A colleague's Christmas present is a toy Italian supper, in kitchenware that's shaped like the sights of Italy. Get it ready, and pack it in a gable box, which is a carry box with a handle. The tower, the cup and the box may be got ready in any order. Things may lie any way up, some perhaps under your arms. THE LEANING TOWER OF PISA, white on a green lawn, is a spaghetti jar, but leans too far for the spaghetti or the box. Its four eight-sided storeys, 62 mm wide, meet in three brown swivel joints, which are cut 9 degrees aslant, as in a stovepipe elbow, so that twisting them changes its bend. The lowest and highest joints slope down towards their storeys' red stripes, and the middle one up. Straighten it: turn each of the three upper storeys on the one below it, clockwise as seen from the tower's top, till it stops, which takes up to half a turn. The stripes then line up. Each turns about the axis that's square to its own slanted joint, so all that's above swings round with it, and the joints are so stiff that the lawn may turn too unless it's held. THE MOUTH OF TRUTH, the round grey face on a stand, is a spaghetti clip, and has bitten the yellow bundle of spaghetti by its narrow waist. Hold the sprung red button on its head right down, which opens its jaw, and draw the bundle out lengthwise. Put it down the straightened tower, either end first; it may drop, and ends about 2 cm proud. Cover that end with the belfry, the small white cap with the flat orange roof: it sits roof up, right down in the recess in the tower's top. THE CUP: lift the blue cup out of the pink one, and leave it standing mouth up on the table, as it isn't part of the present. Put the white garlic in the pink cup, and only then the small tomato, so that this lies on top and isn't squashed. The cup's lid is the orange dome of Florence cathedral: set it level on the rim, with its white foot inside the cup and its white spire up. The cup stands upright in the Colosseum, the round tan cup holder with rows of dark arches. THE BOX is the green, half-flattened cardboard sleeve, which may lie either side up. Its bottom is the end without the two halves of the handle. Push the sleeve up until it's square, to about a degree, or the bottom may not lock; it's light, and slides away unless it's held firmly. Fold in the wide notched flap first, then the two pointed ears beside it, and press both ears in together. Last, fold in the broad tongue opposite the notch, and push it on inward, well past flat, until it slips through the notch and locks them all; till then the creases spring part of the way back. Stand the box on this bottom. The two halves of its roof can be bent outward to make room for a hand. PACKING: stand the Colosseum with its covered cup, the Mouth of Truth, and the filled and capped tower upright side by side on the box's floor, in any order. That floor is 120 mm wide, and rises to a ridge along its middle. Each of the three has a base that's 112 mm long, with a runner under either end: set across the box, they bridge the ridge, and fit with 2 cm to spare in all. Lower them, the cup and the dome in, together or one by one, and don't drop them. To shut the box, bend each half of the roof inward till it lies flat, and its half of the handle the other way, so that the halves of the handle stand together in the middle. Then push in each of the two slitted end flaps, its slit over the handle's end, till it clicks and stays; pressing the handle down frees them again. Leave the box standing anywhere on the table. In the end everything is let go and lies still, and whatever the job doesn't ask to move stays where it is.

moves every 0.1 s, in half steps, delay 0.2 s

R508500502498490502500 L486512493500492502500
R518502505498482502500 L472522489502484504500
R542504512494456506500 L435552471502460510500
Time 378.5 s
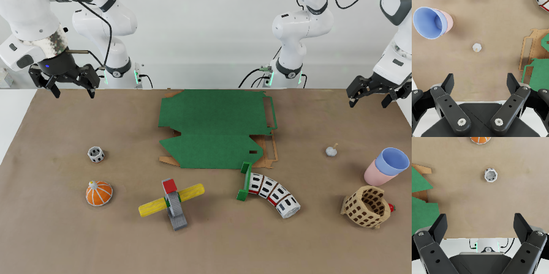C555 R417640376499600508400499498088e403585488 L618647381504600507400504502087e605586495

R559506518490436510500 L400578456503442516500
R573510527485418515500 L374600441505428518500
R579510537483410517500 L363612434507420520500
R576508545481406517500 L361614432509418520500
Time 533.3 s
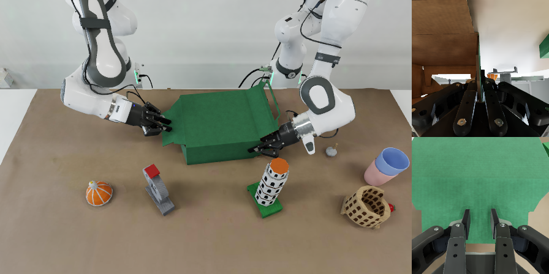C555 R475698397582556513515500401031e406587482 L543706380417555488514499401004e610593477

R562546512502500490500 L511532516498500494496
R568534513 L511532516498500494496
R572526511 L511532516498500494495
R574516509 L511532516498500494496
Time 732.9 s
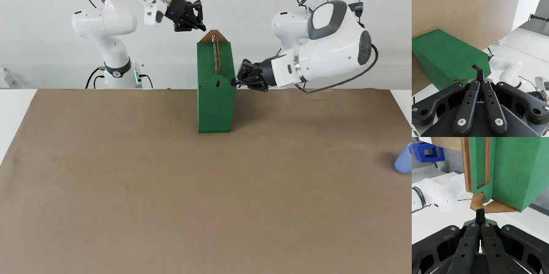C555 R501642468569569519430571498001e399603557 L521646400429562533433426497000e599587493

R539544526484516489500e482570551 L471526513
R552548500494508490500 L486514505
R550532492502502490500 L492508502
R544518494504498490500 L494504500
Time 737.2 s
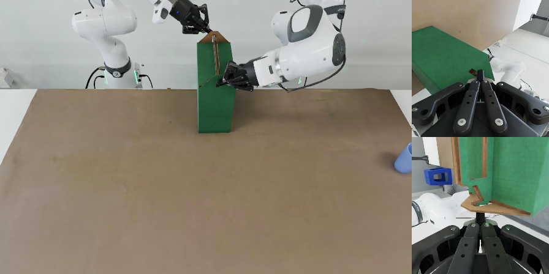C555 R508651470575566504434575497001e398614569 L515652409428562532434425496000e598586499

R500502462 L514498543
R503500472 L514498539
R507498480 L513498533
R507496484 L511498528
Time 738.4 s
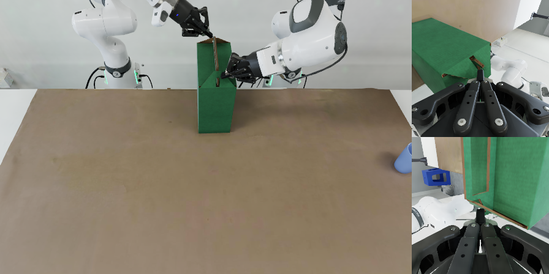C555 R508650465574567505433574497001e401610566 L517650414428562530434425496000e598585506

R496506492 L500508502
R496506492 L500508502
R496506492 L500508502
R496506492 L500508502
R490502498 L504504496
R486498503 L508502488
R471486515 L519492471
R455476528 L530482453
R419454529 L568462441
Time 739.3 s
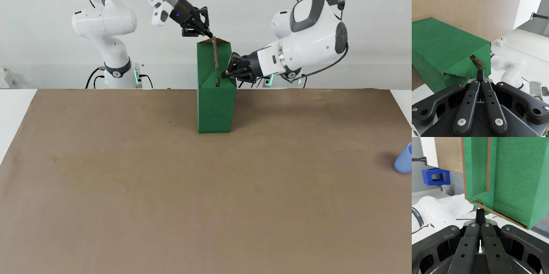C555 R508650464574567505433574497001e400610566 L517650415428562531434425496000e599585507

R387436530 L601442432
R369424531500504496540 L627434431498502496540
R363424533502504494540 L637432431496502494540
R390444536502504494540 L611448438496502494540
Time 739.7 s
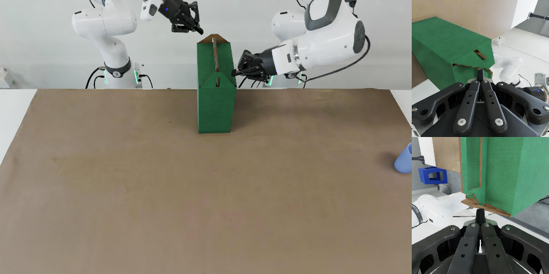C555 R494642463573569505432573495002e397612567 L529643411427560531435424495000e600585506

R421464535502506496540 L582464445498502494540
R457486532502506498540 L546484456500502494540
R481498531502506500540 L524498461500504492540
R493504532502504500537 L511506466500504492538
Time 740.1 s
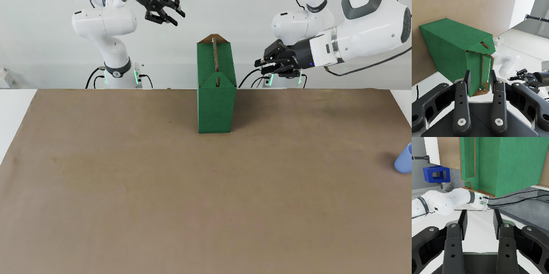C555 R480633463574567505433574495050e393615570 L544635407426560530436423495048e602585505

R495506530502504500525 L509508468498504492526
R497504530502504500513 L509506468498502492514
R497504530 L509506468498502492500
R497504528 L505502470498502494500
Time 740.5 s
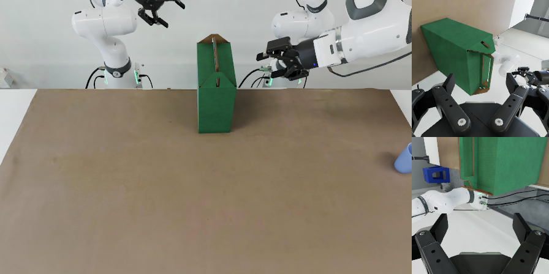C555 R480634464574567505433574496087e393616571 L544635406426561530435424495086e602585503

R497502522 L501498476
R499500516 L499496484
R502498510 L498494494
R504498506 L498494502
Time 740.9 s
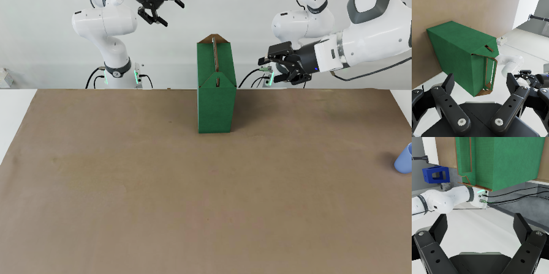C555 R479634466574567504433574498087e392619573 L545636402428562531433425496086e603585500

R504498500 L500494506
R506498498 L500496506
R506496496 L502498506
R506496496 L502498506
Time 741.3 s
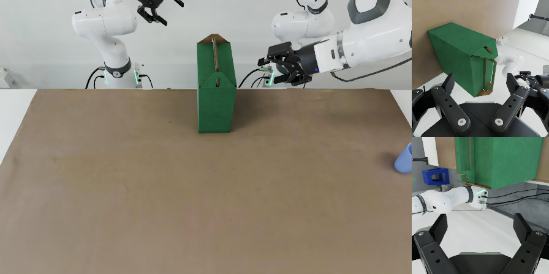C555 R478634467574568503432574497087e392622574 L545636402428563531433425497086e603586499

R506496496 L502498506
R506496496 L502498506
R506496496 L502500506
R506496496 L502500506
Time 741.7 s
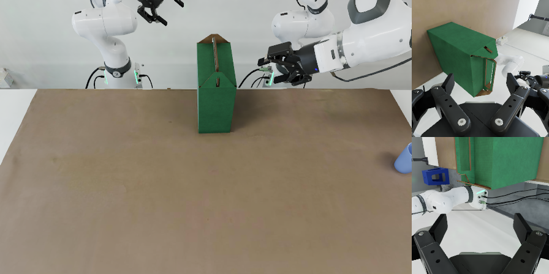C555 R478634467574568503432574497087e392622574 L545636402429563531433426496086e603586499

R506496496 L502500506
R504496496 L502502506
R502496496 L500502504
R502496496 L500504502
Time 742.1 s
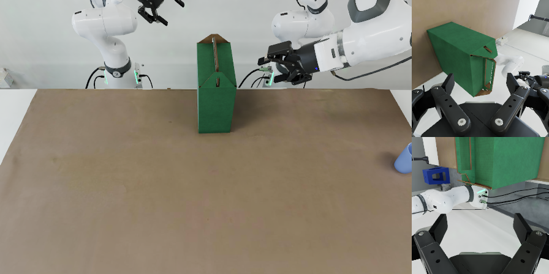C555 R479635467574567504433574498087e392621574 L545635402429563531433426496086e603586499

R500494498
R500494498
R500496500
hold
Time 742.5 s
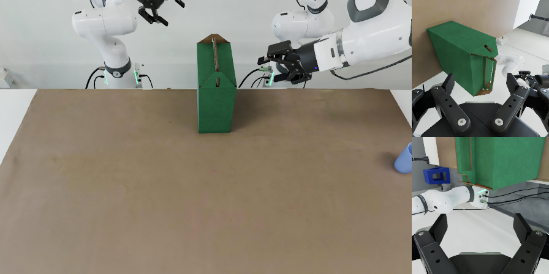C555 R479634467574567504433574498087e392620574 L545636403429563531433426496086e603585500

hold
hold
hold
hold
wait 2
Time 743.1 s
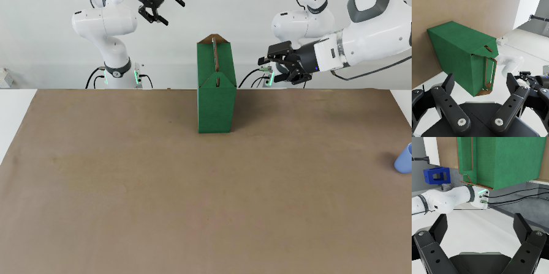C555 R479634467574567504433574498087e392620573 L545636403429563531433426496086e603585500

hold
hold
hold
hold
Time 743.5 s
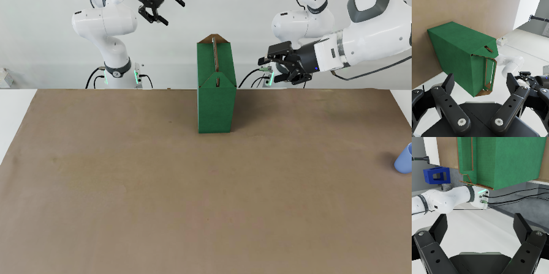C555 R479634467574567504433574497087e392620573 L545636403429563530433426496086e603585500

hold
hold
hold
hold
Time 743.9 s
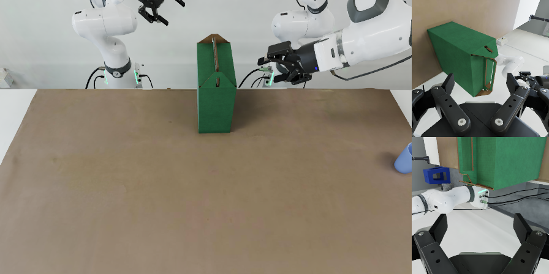C555 R479634467574567504433574497087e392620573 L545636403429563530433426496086e603585500

hold
hold
hold
hold
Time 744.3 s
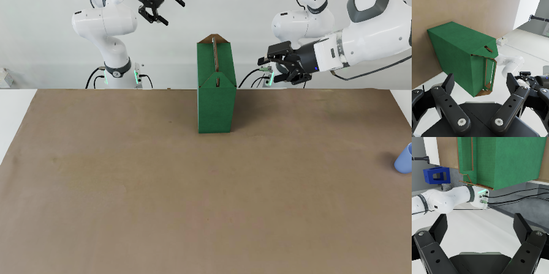C555 R479634467574567504433574497087e392620573 L545636403429563530433426496086e603585500

done
